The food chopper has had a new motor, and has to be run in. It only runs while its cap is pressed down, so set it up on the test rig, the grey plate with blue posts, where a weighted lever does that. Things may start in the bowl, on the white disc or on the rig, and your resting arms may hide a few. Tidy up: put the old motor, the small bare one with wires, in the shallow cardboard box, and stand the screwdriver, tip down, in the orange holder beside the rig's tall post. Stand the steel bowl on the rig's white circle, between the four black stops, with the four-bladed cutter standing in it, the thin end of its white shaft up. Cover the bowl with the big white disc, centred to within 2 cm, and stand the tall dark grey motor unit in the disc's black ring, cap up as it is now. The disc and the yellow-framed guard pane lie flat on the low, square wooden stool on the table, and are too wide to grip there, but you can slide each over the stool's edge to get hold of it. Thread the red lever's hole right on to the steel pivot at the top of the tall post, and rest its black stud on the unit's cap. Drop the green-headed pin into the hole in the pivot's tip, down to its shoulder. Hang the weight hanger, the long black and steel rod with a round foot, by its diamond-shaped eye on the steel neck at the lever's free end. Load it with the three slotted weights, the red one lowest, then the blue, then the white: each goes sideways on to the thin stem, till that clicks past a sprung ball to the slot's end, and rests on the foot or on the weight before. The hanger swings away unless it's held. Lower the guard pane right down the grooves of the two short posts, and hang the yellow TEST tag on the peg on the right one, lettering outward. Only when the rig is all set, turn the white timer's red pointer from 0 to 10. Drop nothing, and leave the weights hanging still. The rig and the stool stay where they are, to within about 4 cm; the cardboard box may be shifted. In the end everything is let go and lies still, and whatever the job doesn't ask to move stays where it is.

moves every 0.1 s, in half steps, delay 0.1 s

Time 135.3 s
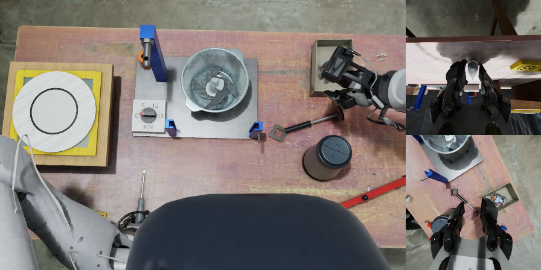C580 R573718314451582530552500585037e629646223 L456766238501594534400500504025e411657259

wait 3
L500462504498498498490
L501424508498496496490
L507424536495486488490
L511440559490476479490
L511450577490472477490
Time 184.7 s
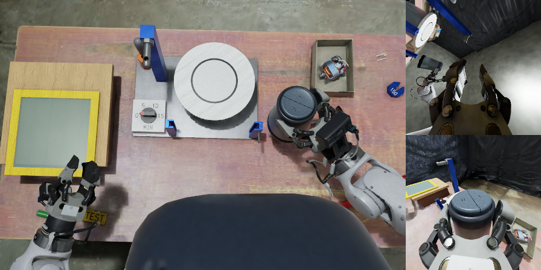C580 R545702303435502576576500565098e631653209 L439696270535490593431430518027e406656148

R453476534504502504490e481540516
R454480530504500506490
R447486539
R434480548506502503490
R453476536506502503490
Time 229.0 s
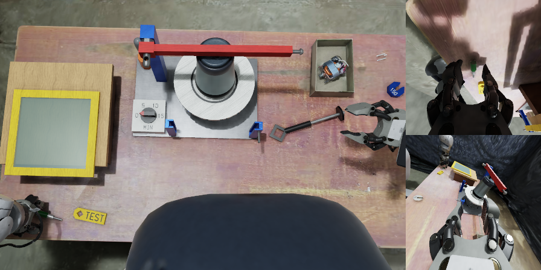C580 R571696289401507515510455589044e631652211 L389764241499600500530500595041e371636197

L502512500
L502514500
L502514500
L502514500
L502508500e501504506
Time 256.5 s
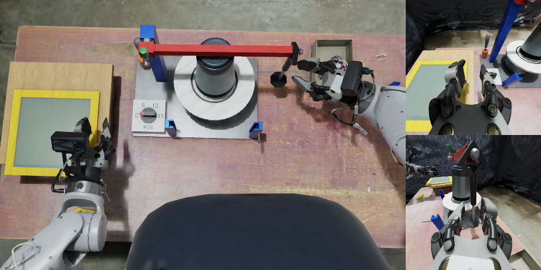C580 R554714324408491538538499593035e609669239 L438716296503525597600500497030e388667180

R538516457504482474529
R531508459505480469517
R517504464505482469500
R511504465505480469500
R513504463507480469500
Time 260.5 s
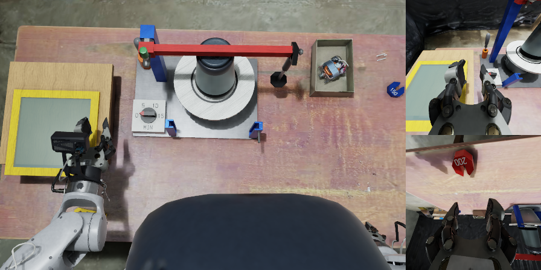C580 R592748235505591542400501509063e634626212 L438716296503525597600500497030e388667180

R519512458512484501500
R510508471506492499500e498512518
R508506477506494499500e496514520
R504506480508490501500
R510508479506492499500
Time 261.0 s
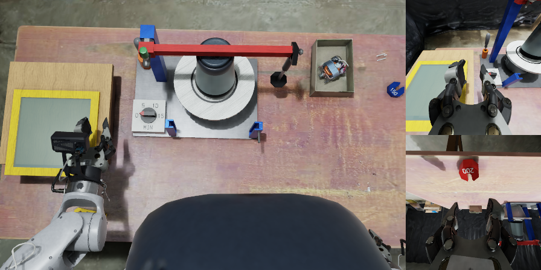C580 R594749229499585552400500498063e634629214 L438716296503525597600500497030e388667180

R507506483504494500500
R505504484504494500500e496516518
R507504485506494501500e494520523
R504506482504492502500
R505504488504496500500
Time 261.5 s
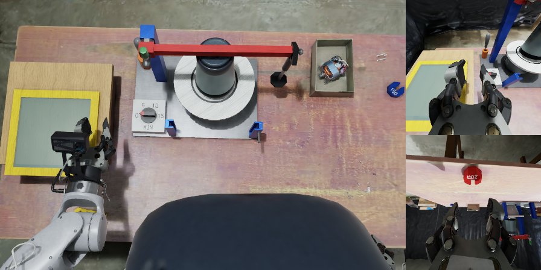C580 R596750225495582557400500492063e633632216 L438716296503525597600500497030e388667180

R502502496
Re495508516
Re496506518
hold
hold
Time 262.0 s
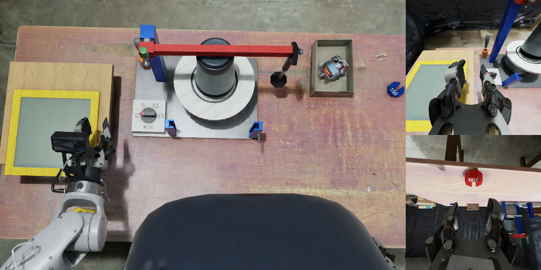C580 R596750224495582558400500491063e633634216 L438716296503525597600500497030e388667180

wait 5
R498524500
R498544500
R504544498e502536474
R506524496e495528512
R495522492
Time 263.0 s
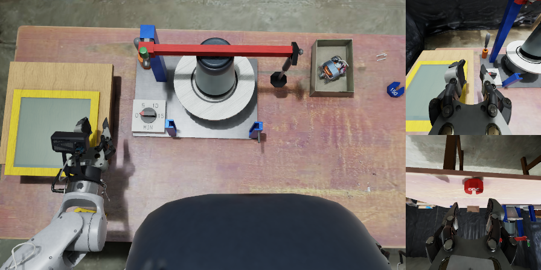C580 R596757225495581558400500492063e634639211 L438716296503525597600500497030e388667180

R497524494
R500524496e487530531
R501518494e484528546
R494514497
R496514498
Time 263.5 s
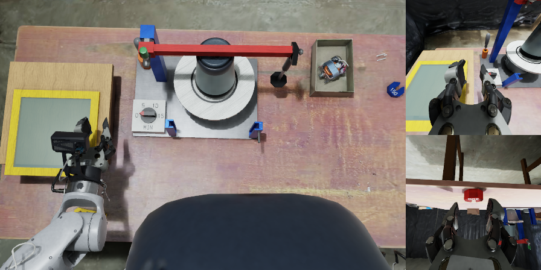C580 R596762224495581558400500492063e631645217 L438716296503525597600500497030e388667180

R500514498e484522529
R500514498e483524536
R496514496
R498508498498500500460
R500502500500500500460
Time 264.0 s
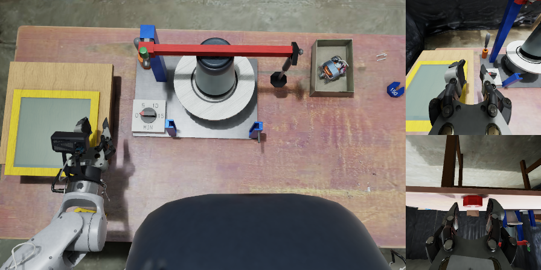C580 R596765224495581558400500491056e629650222 L438716296503525597600500497030e388667180

R500500500500500500460
R500500500500500500460
R500500500500500500460
R500500500500500500460
hold
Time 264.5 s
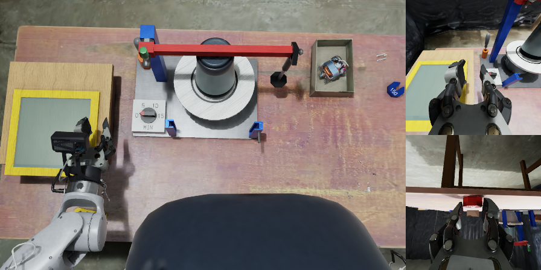C580 R596765224495582558400500492043e629649222 L438716296503525597600500497030e388668180

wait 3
R500476500 L531498505502506500509
R500454500 L561494511504512500509
R500442502 L573494514506514497506
R500460504e496474526 L549496510504510498500
R493474531502494500490e481482554 L547496510502510498500
R480482550500482500490 L561494513504512498500e527530508
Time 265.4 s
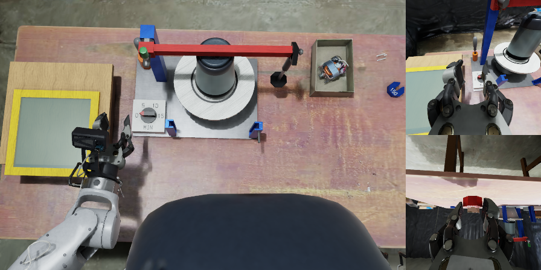C580 R596756224495582557400500491043e629642225 L451715298513522597599499487039e391673184

R475480564502480500490 L573492514506514497500e533536509
R484486546500486500490 L547498508504508498500
R484486548500486500490e468478553 L547496510504510498500
R481486556500482500490e459472562 L561494513504512500500
R474484568502478502490 L571492514504514498500
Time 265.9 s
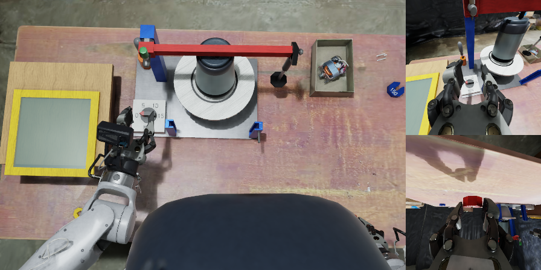C580 R591753237487582556403500477043e622636239 L467714301523518596597498477039e396679187

R484488548502486500490 L549494510504510498500
R486488547502486500490 L547496510504510500500
R481488554500482500490 L563496513504512500500
R478482570502478500490e446460551 L573492514506514497500
R486486551502484498490e457472538 L549494510504510498500
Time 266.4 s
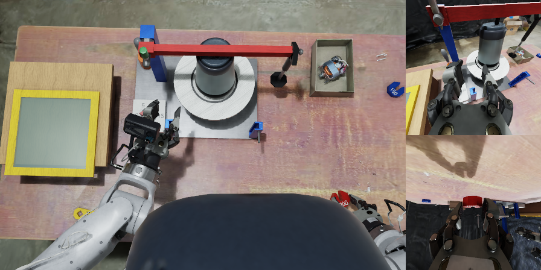C580 R586750251478582553407499463043e614628249 L482712303534514593594498466039e402685193

R488488549502484498490 L547496510504510498500
R485488556500482500490 L561496513504512500500e536522517
R482484572502478498490 L571492514506514499500e542524521
R486488553504486498490 L547494510504508498500
R484486554504486500490e458480524 L547496510504508498500
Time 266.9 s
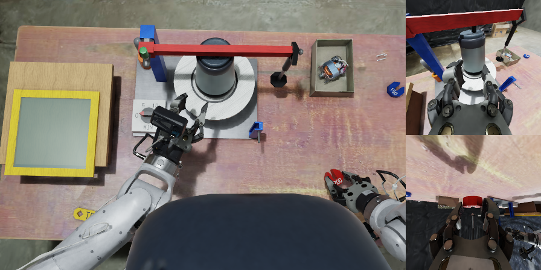C580 R582748264471582549414500449043e604621257 L497711306544510590590498456039e410690198

R481486558500482500490e448476527 L563496511504514498500
R482484572502476498490 L571490514506516497500
R488488549502484498490 L547492512504508500500
R486486551504486500490 L549494510504508500500
R481486558502482500490 L563496511504512500500
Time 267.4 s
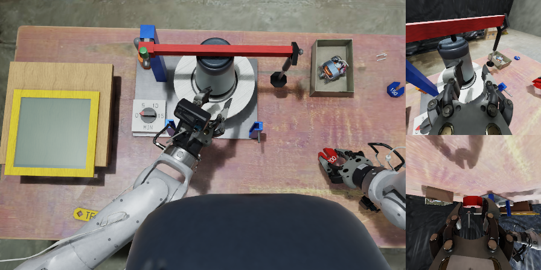C580 R578745276464582544422499437043e594616261 L511709308552506585585498448039e417693205

R480482574504478500490e449484518 L571492514506514497500
R486488551502486500490e455492516 L547492510506510497500
R488490549502486498490 L547494510504510500500
R484490554500482498490 L561496513504512500500
R482484572504478498490 L574490516506514497500e551506532
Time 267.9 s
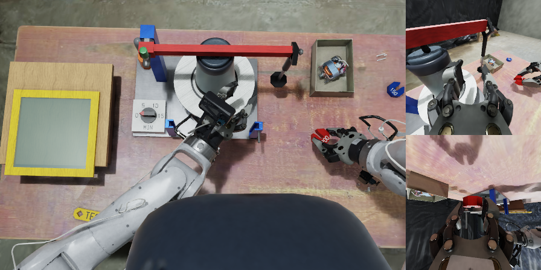C580 R574743289457582538432499427043e585613264 L526708311561503579579499439039e425695212

R486486551504486500490 L549494512504510498500
R486486551502486500490e461504511 L538496527
R483488558500482500490e455510514 L546500542502502500500
R482486574504478498490 L556494547
R490492545502486498490 L537496533
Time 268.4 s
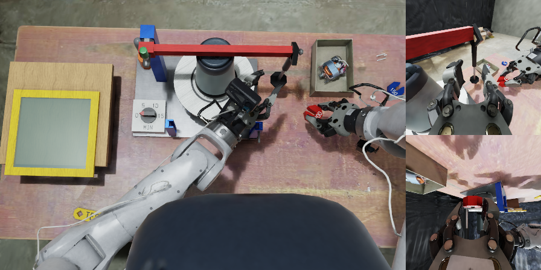C580 R569739304452582531444499417043e578614267 L540707317566500575575500434039e435696220

R488490547502486498490 L515496513
R482490550500484500490e471520509
R483486558504484500490e467522509
R490494543502486498490
R496496528500492498490
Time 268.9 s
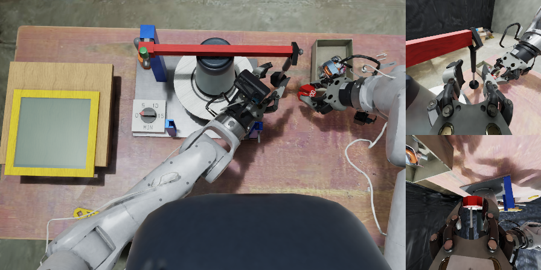C580 R565737316448582525456500410043e572617268 L543707320566500575575500434039e440695223

R491498517
R485500511e470508505
R481500510e466510505
R487500507
R489500507
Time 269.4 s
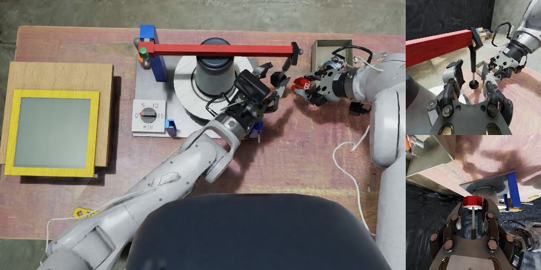C580 R561737320448582524458500409043e567620269 L543707320566500575575500434039e440695223

R491498509
R489498507
R487498507
R491498507e482506502
R496498504e484506501
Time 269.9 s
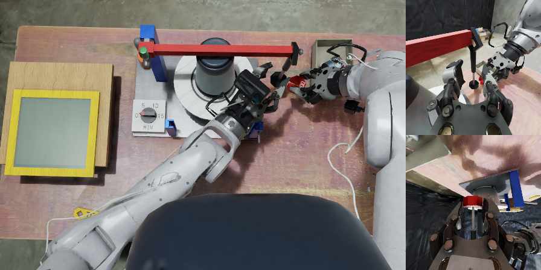C580 R558737321448582524458500409043e565620269 L543707320566500575575500434039e440695223

hold
hold
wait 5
L511500511
L518500521
L520496520
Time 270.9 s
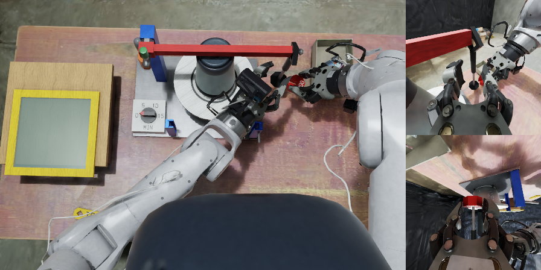C580 R558736321448582524458500409043e564621269 L545707322566500575575500434039e441695224

L516498519
L509498511
L505498510
L507500509
L509498511
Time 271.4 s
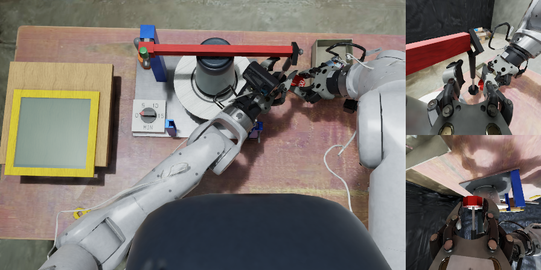C580 R558736321448582524458500409043e564621269 L548707325566500575575500434039e445694227

L509498511
L507498511
L505498510
L503498506500502500461
L500498504500502500461
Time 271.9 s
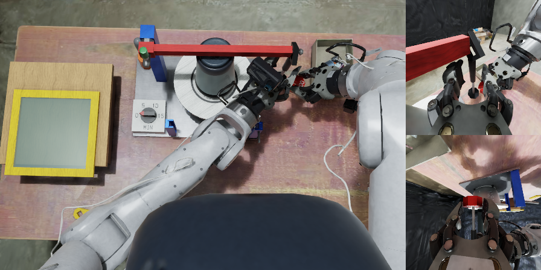C580 R558736321448582524458500409043e564621269 L550707327567500575575500433032e447693229

L498500504500500500474
L498500502500498500486
L498500500500498500486
L498500500500500500486
hold
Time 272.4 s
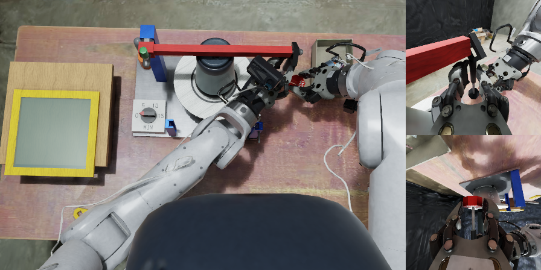C580 R558736322448582524458500409043e563621269 L550707327567500574574500433015e447693229

hold
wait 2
R494500503
R490500505502500500490
R486500505
R484500505502498498490
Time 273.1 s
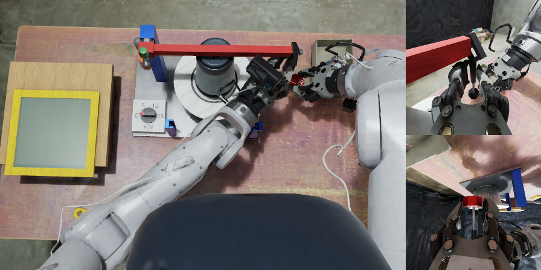C580 R558736322448582525458501409043e563621269 L550707327567499574574500433015e447693229

R484500505
R488500503
R488502503
R486500505
R482500506
